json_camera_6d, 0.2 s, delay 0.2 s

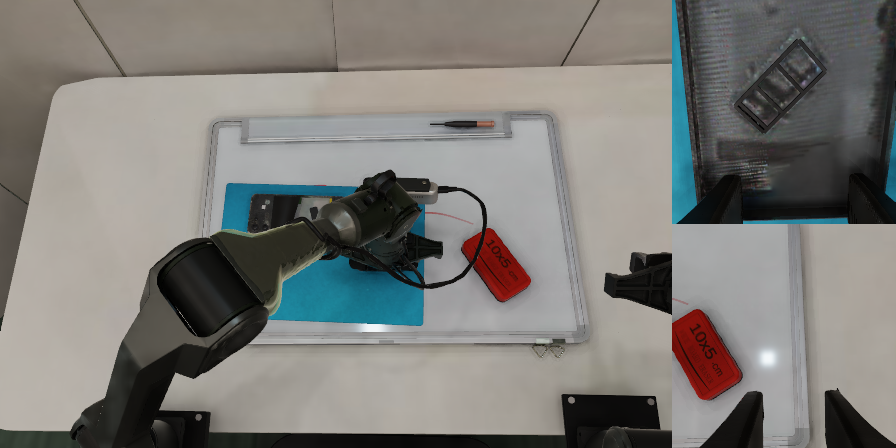R 350 43 632, 1 -22 98, 100 0 -1, 25. L 73 59 884, 4 36 93, 100 3 -6, 46. Camera 874, -5 -37 -93
{"right": {"position": [0.350, 0.043, 0.632], "rotation": [0.002, -0.976, -0.218, 1.000, 0.004, -0.007], "gripper": 0.025}, "left": {"position": [0.073, 0.059, 0.884], "rotation": [0.052, -0.932, 0.359, 0.998, 0.034, -0.057], "gripper": 0.046}}

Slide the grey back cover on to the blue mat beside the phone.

{"right": {"position": [0.350, 0.044, 0.632], "rotation": [0.002, -0.976, -0.217, 1.000, 0.004, -0.006], "gripper": 0.025}, "left": {"position": [0.075, 0.085, 0.875], "rotation": [0.042, -0.933, 0.357, 0.998, 0.021, -0.063], "gripper": 0.046}}
